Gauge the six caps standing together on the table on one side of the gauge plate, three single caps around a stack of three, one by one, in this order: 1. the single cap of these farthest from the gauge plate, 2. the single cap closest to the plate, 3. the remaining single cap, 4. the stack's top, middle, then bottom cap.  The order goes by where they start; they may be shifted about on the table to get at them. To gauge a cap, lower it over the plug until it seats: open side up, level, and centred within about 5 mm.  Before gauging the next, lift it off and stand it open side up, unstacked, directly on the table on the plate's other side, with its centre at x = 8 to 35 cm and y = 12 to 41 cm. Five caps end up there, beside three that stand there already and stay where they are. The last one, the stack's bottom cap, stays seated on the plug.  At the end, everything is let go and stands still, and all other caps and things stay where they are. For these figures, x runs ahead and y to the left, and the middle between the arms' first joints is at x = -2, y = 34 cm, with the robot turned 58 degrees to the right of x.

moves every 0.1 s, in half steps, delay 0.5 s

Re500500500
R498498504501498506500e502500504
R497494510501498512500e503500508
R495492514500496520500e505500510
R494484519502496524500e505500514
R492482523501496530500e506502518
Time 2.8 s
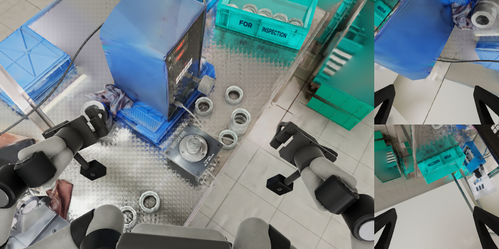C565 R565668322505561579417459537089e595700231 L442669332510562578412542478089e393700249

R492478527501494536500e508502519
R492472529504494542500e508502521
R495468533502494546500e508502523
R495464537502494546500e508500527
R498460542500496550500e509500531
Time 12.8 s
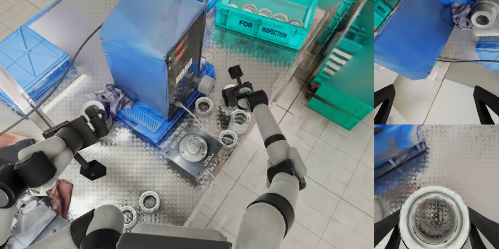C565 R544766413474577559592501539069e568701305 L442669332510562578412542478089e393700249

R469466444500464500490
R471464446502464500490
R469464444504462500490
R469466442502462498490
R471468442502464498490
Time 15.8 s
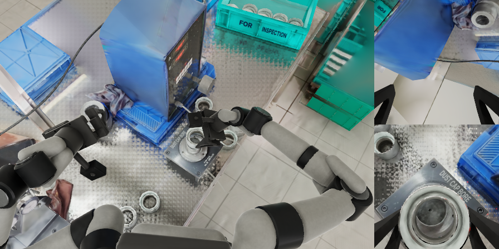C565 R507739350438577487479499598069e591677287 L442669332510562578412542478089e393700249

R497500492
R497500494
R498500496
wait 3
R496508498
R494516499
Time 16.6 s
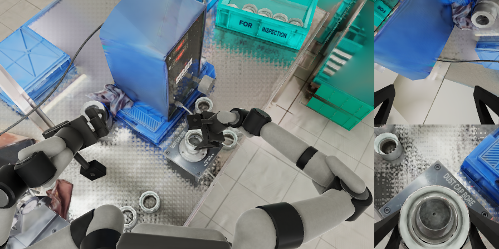C565 R507740349437576485477500597069e591678287 L442669332510562578412542478089e393700249

R494524501
R496526502
R500530504
R500530504
R498530504
R498528504
R498524504
R498514504
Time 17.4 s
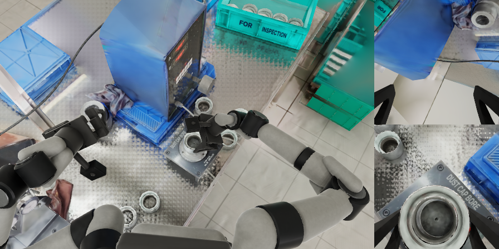C565 R505744348438576484475501597069e591680287 L442669332510562578412542478089e393700249

R498512502
R498514504
R498518504
R500518504
R500516504
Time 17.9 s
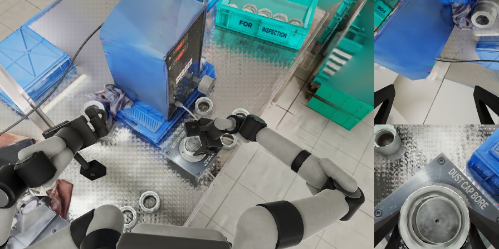C565 R505750347437576483475501597069e590683288 L442669332510562578412542478089e393700249

R498510504
R498506504
R500504504
R500504504
R502504502
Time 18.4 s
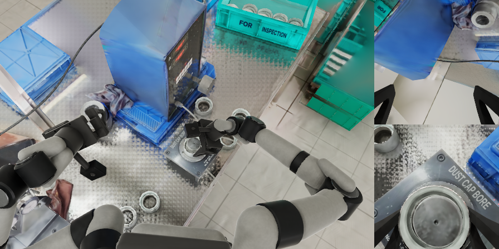C565 R505752348437576484475500597069e590684288 L442669332510562578412542478089e393700249

hold
hold
hold
R500490500
R498476500
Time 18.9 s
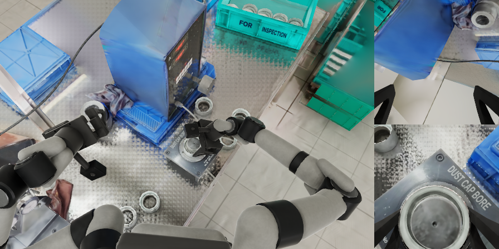C565 R505753348437576484475500597069e589684288 L442669332510562578412542478089e393700249

R498460500
R498444500
R498438502
R500438502
R486436503
R472438500
R448456496
R427474492
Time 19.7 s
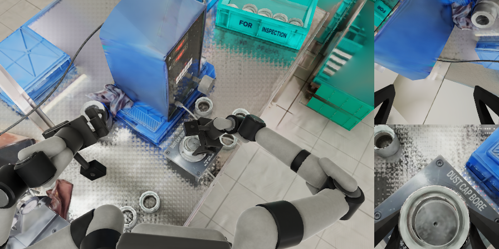C565 R505748348437576484476500597069e590682288 L442669332510562578412542478089e393700249

R417492489
R420504485
R425514486
R429518488
R431522488
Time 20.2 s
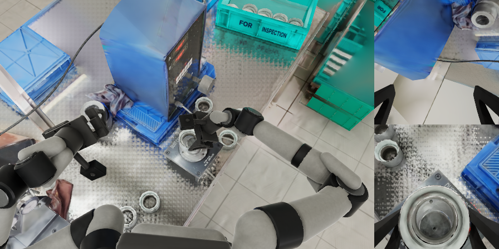C565 R500738348438577485477501597069e589678290 L442669332510562578412542478089e393700249

R431524488
R431528488
R433530488
R435532488
R437534487
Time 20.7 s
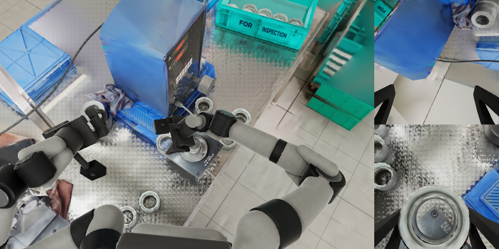C565 R482741345438577485476500597069e581684298 L442669332510562578412542478089e393700249

R439538489
R441540489
R445544489
R447546488
R465526493
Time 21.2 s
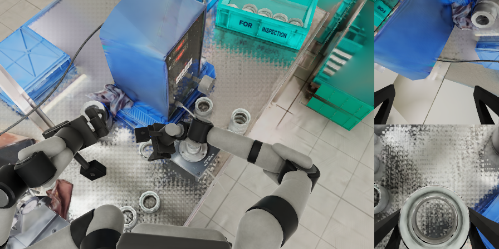C565 R467750343438577485476500597069e570693304 L442669332510562578412542478089e393700249

R471522492
R474524496
R470524497
R479514492
R486512495
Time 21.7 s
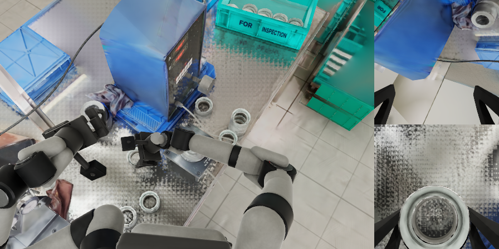C565 R455765340438577484477502597069e560702306 L442669332510562578412542478089e393700249

R488510499
R490510499
R492510499
R492510497
R492506499
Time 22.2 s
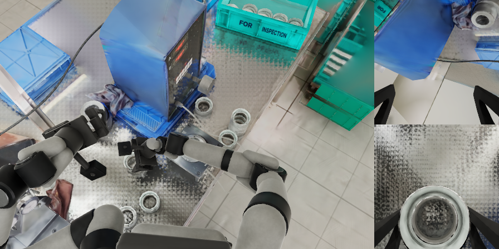C565 R452771339438577484477501597069e556706306 L442669332510562578412542478089e393700249

R490504497
R492506497
R494502497
R498502496
hold
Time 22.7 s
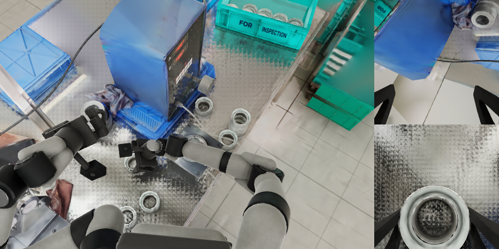C565 R451775340438577485477501597069e554708306 L442669332510562578412542478089e393700249

hold
hold
hold
hold
R500500498500500500514
